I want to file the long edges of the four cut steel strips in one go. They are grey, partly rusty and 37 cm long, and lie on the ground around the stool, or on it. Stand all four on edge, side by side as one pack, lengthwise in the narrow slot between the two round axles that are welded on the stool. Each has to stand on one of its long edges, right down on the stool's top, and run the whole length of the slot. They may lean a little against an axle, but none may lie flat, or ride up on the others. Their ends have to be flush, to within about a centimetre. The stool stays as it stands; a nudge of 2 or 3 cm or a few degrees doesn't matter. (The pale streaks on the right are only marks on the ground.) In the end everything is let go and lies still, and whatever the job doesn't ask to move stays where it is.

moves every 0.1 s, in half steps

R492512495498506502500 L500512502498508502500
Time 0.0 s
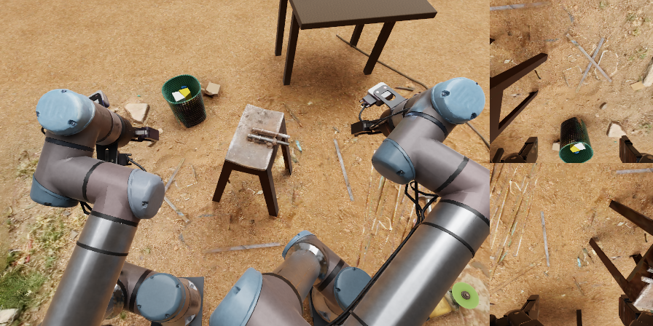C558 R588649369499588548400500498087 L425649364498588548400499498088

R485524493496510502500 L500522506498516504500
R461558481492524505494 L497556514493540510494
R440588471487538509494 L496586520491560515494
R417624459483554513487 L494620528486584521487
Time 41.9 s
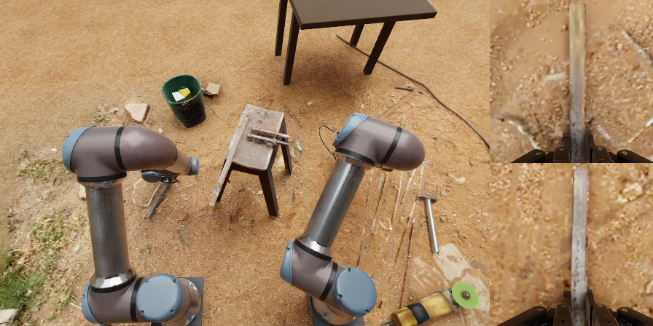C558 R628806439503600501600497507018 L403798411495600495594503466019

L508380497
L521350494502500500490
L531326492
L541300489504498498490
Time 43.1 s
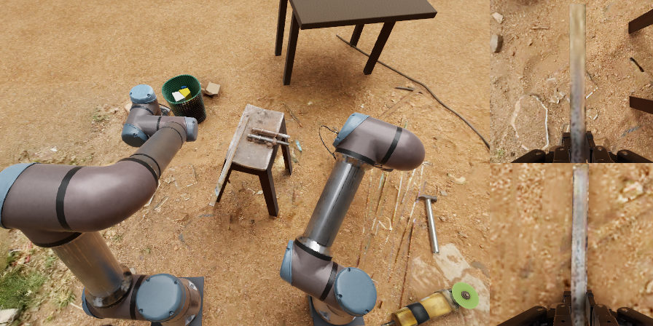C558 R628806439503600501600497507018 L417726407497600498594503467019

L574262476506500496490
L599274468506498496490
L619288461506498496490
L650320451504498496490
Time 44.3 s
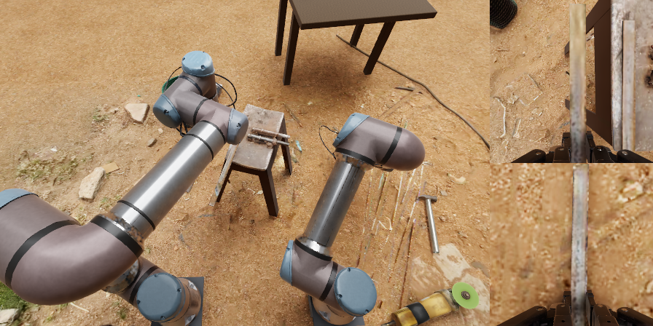C558 R628806439503600501600497507018 L473686390499600503595502468019

L587520471
L556514480
L533508489
L517504493
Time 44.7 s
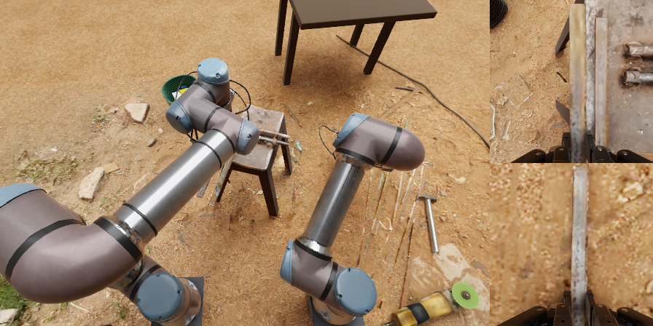C558 R628806439503600501600497507018 L481688388500600503595501468019

L508500497
L504500496
hold
hold
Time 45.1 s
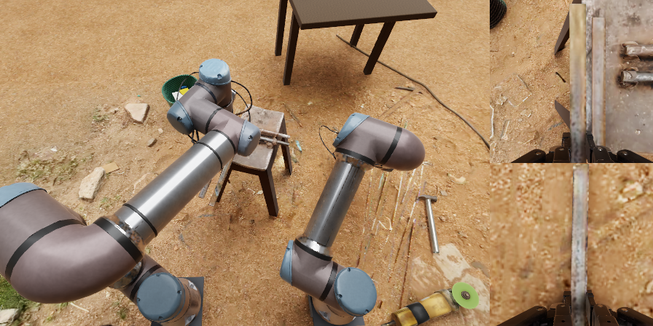C558 R628806439503600501600497507018 L482688387500600504595501468019

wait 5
R500486500 L514506497
R500472500 L529514490
R500448500 L541526487
R500432500 L549540484
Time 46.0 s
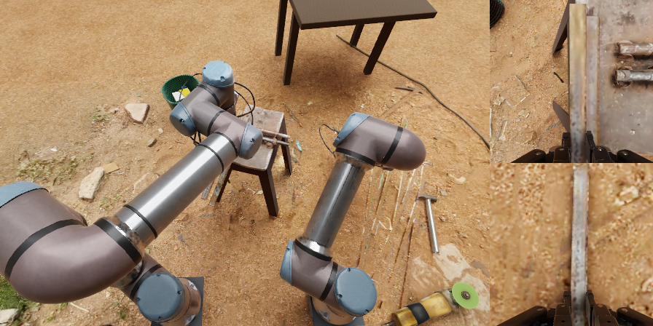C558 R628803440503600502600497507018 L484689386500600504595501468019

R498418498 L541542487
R498412498 L529542490
R498420498 L516530495
R498432498 L508520497
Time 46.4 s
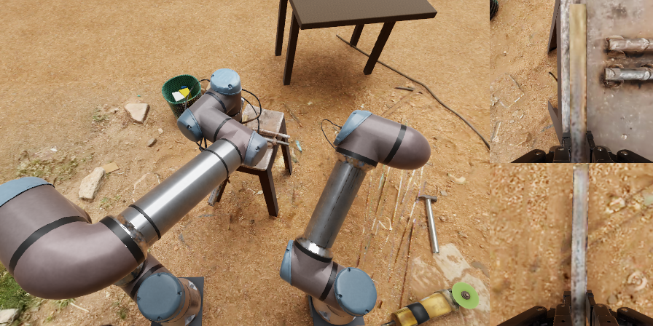C558 R628793440503600502600497507018 L488694385500600504595501468019

R498452498 L504512498500500500515
R498470498 L502508500500500500515
R498484498 L502504500500500500515
R498492498 L500504500500500500515
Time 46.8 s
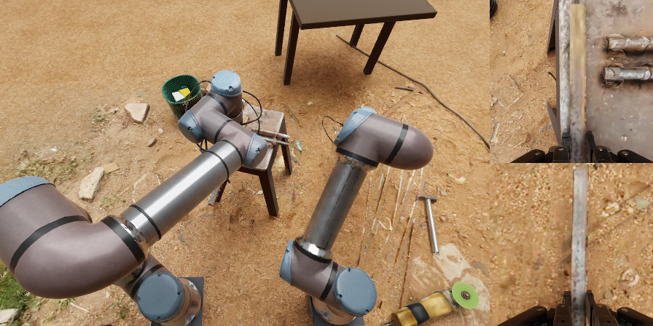C558 R628789440503600502600497507018 L489695385500600504595501468026

R498496498 L500502500500500500514
hold
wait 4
R496488498 L500484500
R492476493 L500470500
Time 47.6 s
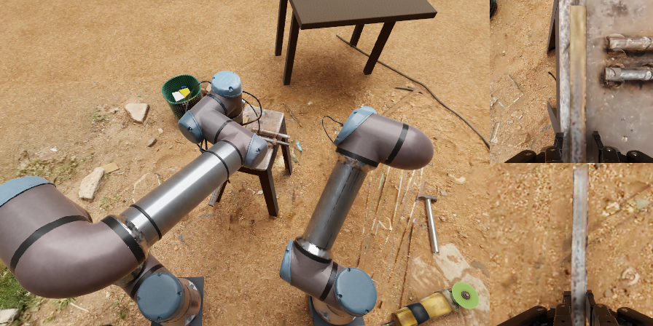C558 R627788439503600501600497507018 L489695385500600504595501468033

R481438483500504500490 L492436497
R472404474500506500490 L484408497
R457358463502510502490 L441400485500496500500
R448324452502512502490 L400402474500490500500
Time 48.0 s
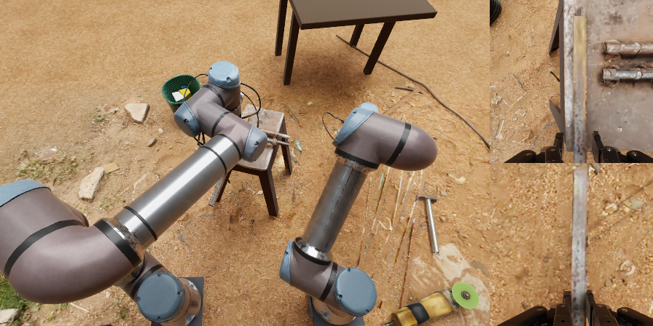C558 R624778436503600501600497505018 L486686384500600504595501468033

R438298445502514502490 L353416460500486500511
R432284441502514502490 L317430452500482500511
R431276438500514502490 L294440444500480500522
R429274436500514502490 L280448439500480500521
